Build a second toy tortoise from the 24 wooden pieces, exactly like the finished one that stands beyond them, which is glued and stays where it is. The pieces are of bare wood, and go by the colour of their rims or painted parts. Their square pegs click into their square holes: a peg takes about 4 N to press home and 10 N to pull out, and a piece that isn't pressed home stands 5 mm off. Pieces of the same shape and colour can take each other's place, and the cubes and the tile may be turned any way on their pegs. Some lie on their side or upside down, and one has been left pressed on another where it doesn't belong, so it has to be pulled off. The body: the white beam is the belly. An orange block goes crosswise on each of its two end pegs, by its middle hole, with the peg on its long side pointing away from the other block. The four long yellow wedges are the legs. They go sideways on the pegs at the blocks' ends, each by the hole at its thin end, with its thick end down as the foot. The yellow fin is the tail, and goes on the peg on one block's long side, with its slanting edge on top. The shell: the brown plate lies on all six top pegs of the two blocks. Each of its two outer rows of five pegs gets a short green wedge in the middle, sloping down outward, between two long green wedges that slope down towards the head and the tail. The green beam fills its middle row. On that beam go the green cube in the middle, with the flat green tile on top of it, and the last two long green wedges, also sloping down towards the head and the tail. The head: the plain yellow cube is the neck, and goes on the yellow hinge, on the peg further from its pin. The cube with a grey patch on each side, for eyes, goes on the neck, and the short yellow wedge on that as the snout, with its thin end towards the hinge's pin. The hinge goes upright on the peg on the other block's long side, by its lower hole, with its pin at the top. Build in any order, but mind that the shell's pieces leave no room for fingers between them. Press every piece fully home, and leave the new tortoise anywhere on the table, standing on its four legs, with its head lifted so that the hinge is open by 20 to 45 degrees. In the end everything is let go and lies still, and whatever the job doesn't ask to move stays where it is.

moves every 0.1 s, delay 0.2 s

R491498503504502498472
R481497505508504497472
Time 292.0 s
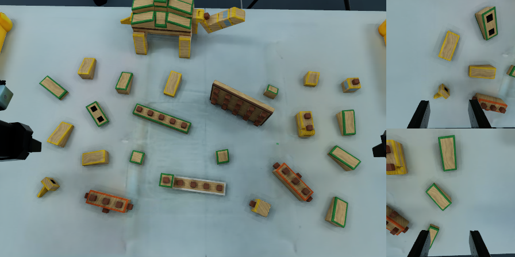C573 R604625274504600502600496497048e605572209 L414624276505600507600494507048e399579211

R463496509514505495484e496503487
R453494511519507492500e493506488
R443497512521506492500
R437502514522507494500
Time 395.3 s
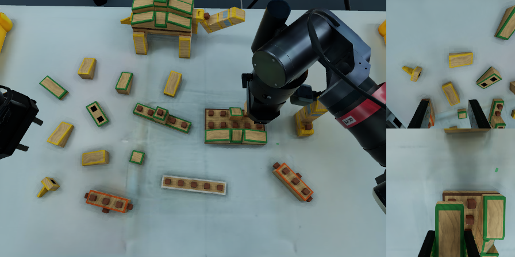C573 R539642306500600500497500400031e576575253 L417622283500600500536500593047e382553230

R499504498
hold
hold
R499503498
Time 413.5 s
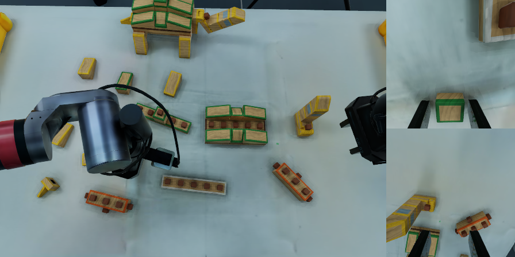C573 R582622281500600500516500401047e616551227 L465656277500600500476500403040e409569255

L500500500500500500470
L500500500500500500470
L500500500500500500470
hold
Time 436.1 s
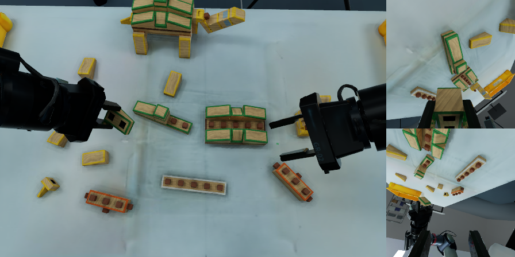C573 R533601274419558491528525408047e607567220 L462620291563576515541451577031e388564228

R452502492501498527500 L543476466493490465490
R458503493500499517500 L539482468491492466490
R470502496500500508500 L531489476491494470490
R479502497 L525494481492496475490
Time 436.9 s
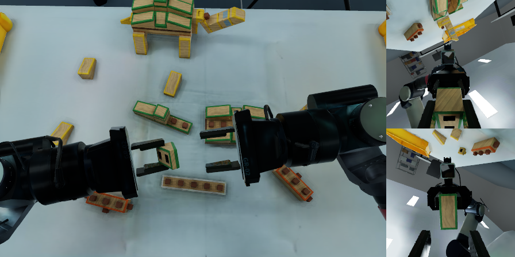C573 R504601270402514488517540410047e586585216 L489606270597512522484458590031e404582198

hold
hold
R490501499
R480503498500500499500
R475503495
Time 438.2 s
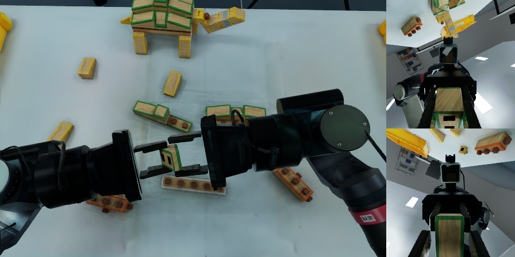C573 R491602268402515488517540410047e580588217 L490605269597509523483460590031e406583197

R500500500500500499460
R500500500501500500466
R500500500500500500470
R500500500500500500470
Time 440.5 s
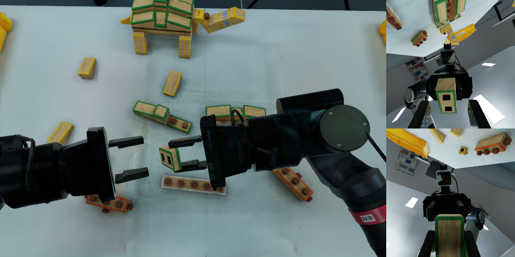C573 R492602268402516488517540410031e581588217 L478604269594525521493453588047e396574198

R515503509520498494490 L445509513509514535500
R507505511530496492490 L442512515508515535500e478463531
R502507513535494491490 L442512515507516535500e484467530
R499509514535491490490 L442513516506516534500
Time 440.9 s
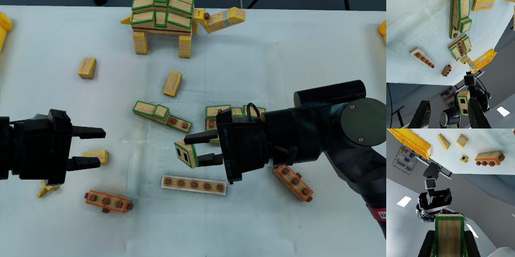C573 R498603271403523489522556421031e584586218 L457608273574566512534448578047e381556209

R499510514534490489490 L442514515505516534500
R498512515534487489490 L448517513503517532500
R498515515533485488490 L454518512501517529500
R499517516532484487490 L464516510499514523500
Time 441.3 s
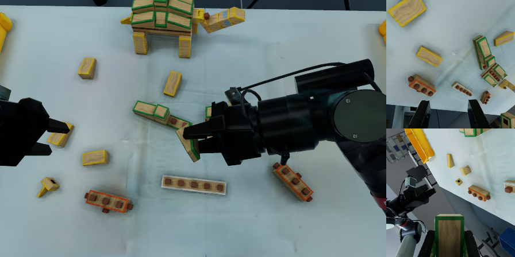C573 R498607277410543494542582462031e586584224 L433614279537593506572468561047e377545221

R499517517531483487490 L472513509498512519500
R499517517531483487490e494497517 L482510507499508513500
R499517517531483487490e494498513 L489507505499505509500
R498517515530482487490 L494503502499503505500
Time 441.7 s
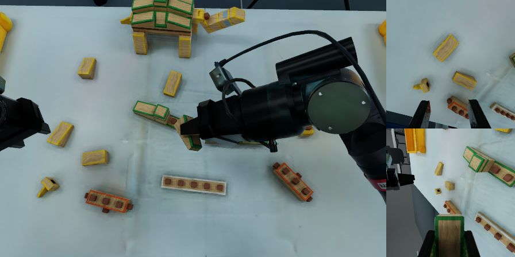C573 R498614283421561498561578514031e585582232 L419621282506600500589495545047e379545231

R497516516530481487490 L498500502
R499518515528479486490
R500519514526478485490
R500518513523478484490
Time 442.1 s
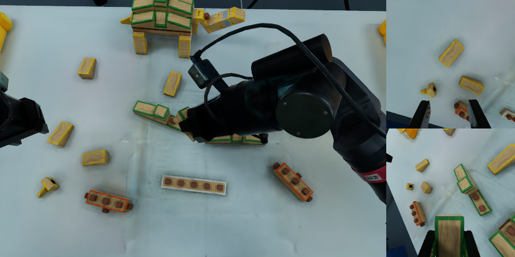C573 R498621290434575508563549560031e583581238 L417622283500600499591500542047e380546233

R500518512521479484490
R500516511517482486490
R499515508514485489490
R498514505508492494490
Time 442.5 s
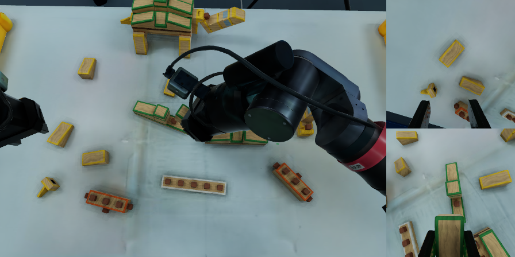C573 R498629295449584516546512588031e581578245 L417622283500600499591500542047e380546233

R499515501502498498490
R500509500
R500504499
hold
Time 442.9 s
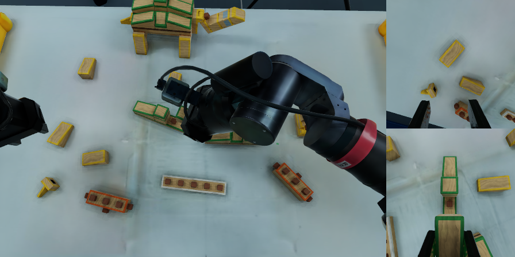C573 R498634297454587519537500593031e579578247 L417622283500600499591500542047e380546233

hold
R493502502
R485503505
R481504506
R482507506
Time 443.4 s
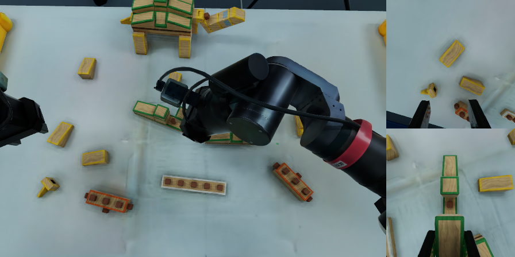C573 R496635297454587519538500593031e577578247 L417622283500600499591500542047e380546233

R489512504
R495515502
R499518501
R499518500
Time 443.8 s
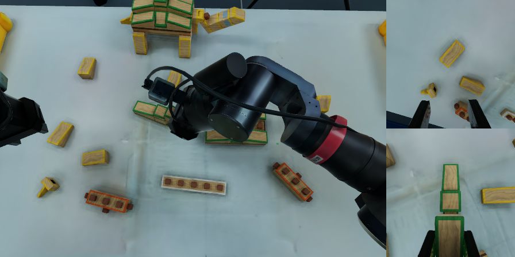C573 R491639299454587519538500593031e571579249 L417622283500600499591500542047e380546233

R499515499
R500512499
R500507499
R500503499
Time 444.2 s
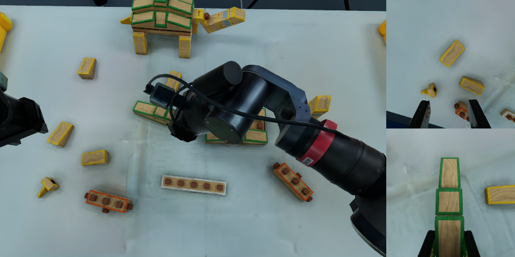C573 R490645300454587519538500593031e570580248 L417622283500600499591500542047e380546233

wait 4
R501501499
R501502499
R501503500
R501504500
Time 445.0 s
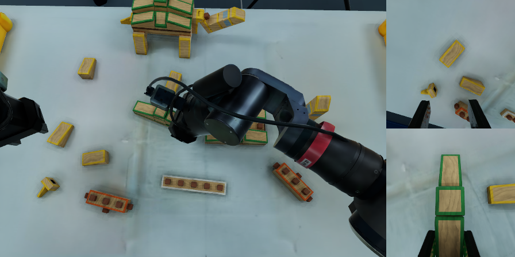C573 R490646299454587519538500593031e569581248 L417622283500600499591500542047e380546233

R500504500
R501504499
hold
hold
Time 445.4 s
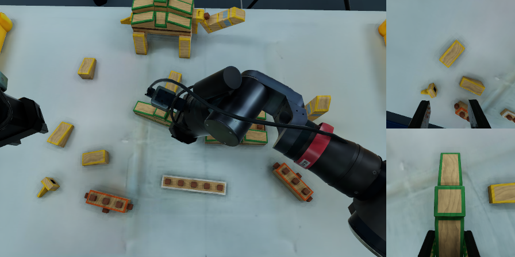C573 R491648299454587519538500593031e569581248 L417622283500600499591500542047e380546233

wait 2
R500503500
R499506500
R499507500
R500508500
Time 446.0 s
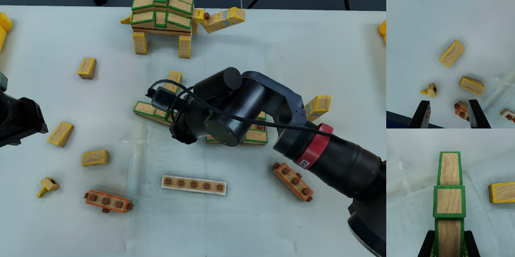C573 R491648299454587519538500593031e569581247 L417622283500600499591500542047e380546233

R501506499
R501504498
R502502498
R502500498
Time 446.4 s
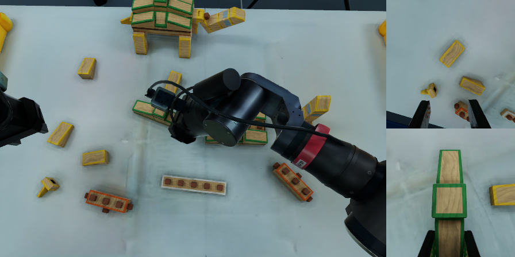C573 R490650300453586520538499593031e568581247 L417622283500600499591500542047e380546233

R502500498
R502501499
R501501499
hold
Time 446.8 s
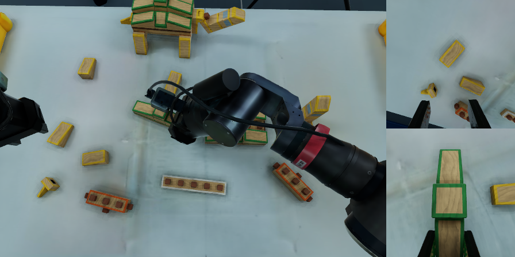C573 R490650300453586519538500593031e568581247 L417622283500600499591500542047e380546233

R501500500500500500517
R501501500500500500517
R501501500500500500515
hold
hold
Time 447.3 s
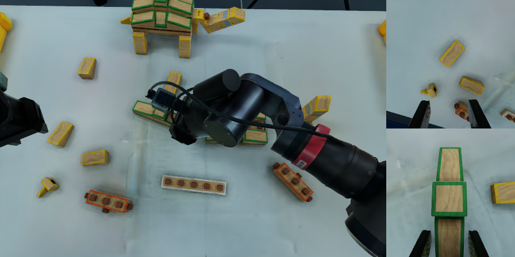C573 R490650299454587519538500593046e568581247 L417622283500600499591500542047e380546233

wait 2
R503490499
R506480498
R522476491497504497500
R537477483493507493500
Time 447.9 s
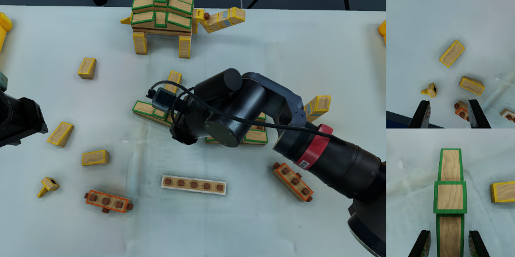C573 R491648299454587519538500593047e570581247 L417622283500600499591500542047e380546233

R551482477492509490500
R556484475492510490500
R560492472493510489500
R560496472494510489500
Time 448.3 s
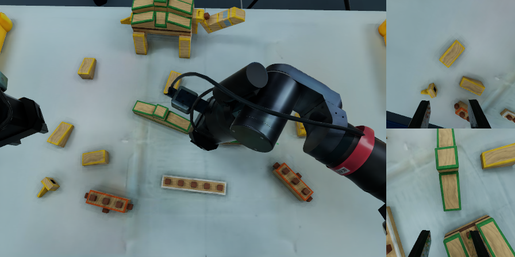C573 R507639291465592514548505588047e581578244 L417622283500600499591500542047e380546233

R561498471493510490500
R561497472493510490500e531489473
R558502473494510489500e526490473
R555506473494511489500
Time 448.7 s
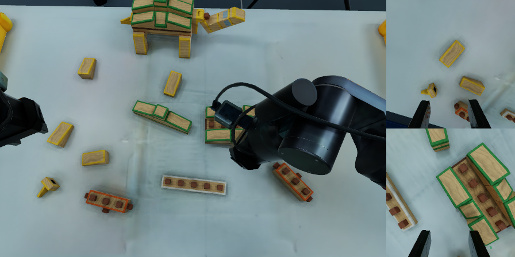C573 R531637279480598508561506579047e595574236 L417622283500600499591500542047e380546233

R546509478495509490500
R538510483496508492500
R525508488498505494500
R519506492499504496500
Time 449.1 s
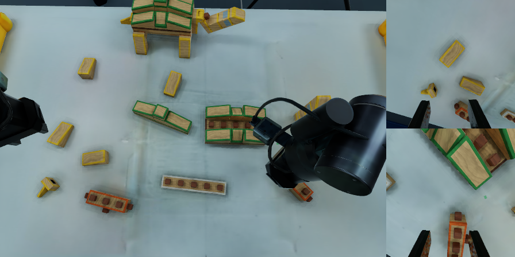C573 R551640269495600502572502569047e604570227 L417622283500600499591500542047e380546233

R509503496
R503501499
hold
hold
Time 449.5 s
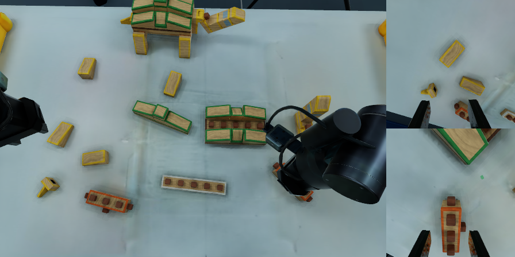C573 R558642266500600500575500566047e606568224 L417622283500600499591500542047e380546233

R500509501
R501517502500500499500
R500524499
R499526500
R499522500
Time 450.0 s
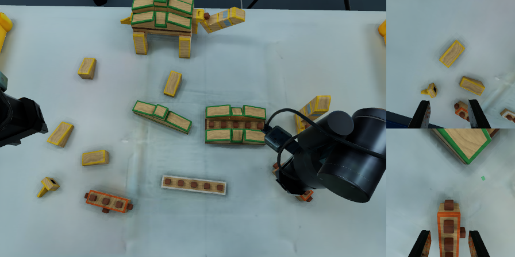C573 R558647266500600500575500566047e605570224 L417622283500600499591500542047e380546233

R499517499
R499508499
R499503499
hold
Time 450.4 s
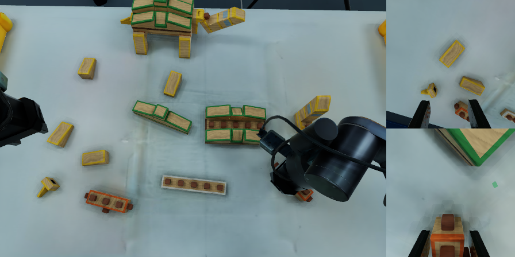C573 R558655266501600500575500566047e602573223 L417622283500600499591500542047e380546233

hold
R499500500500500500460
R499500500500500500460
R500500500500500500466
